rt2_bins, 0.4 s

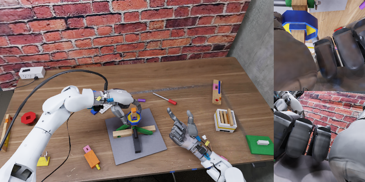R 443 -165 224, 24 36 90, -54 -72 43, 73, tips -68 -124 232, -66 -210 232, -26 -147 132, -5 -150 127, 11 -158 120. L 498 18 151, -18 -18 -97, 71 -70 -1, 60, tips -81 134 218, -80 206 218, -34 149 119, -14 153 120, 4 157 115. Camera 41 66 873, 64 -10 -76, -15 -99 0

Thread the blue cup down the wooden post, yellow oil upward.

0 128 128 128 128 128 128 48 128 128 128 128 128 128 128 128 128 128 128 128 128 128 128 128 129 120 128 128 128 208 128 128 128 128 128 128 128 128 128 128 128 128 128 128 128
